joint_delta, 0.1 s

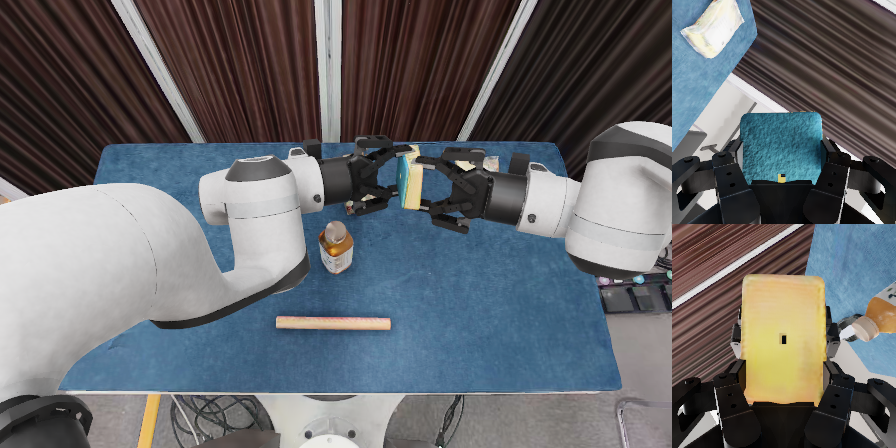R joints -79 5 69 -137 83 105 -59, 518 -116 316, 25 95 -20, -57 -2 -82, 60. L joints 2 12 -21 -128 -112 126 -23, 558 -98 287, 32 -93 -19, 56 3 83, 59. Camera 199 -8 883, 39 3 -92, 6 -100 -1

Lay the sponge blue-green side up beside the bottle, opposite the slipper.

R502497501502500499502460 L503502499501502499501460
